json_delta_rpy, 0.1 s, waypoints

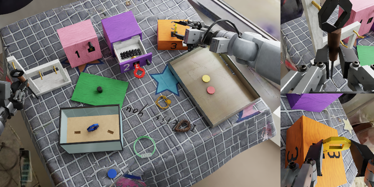R 733 -175 106, 69 59 -42, 64 -25 72, 40. L 556 358 193, 84 -28 -47, -32 -95 0, 16. Camera 109 68 987, 40 -7 -92, -17 -99 0

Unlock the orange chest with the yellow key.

{"right": {"position": {"x": -4.3, "y": 2.8, "z": -0.9}, "rotation": {"roll": -0.4, "pitch": 0.5, "yaw": -18.2}, "grip": 0.29}, "left": {"position": {"x": 16.4, "y": 7.4, "z": -5.8}, "rotation": {"roll": 0.1, "pitch": 0.0, "yaw": 1.2}, "grip": 0.00}}
